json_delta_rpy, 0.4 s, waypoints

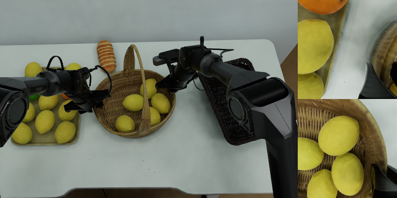R 449 -100 69, 8 13 -99, 37 -92 -9, 9. L 388 157 63, 17 -16 -97, 28 -94 21, 29. Camera -1 6 849, 47 -3 -88, -2 -100 2

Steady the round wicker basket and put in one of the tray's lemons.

{"right": {"position": {"x": -2.2, "y": -2.0, "z": -5.0}, "rotation": {"roll": -0.8, "pitch": 0.2, "yaw": -0.2}, "grip": 0.01}, "left": {"position": {"x": -17.7, "y": 28.6, "z": 74.3}, "rotation": {"roll": 5.6, "pitch": 3.7, "yaw": -15.0}, "grip": 0.35}}
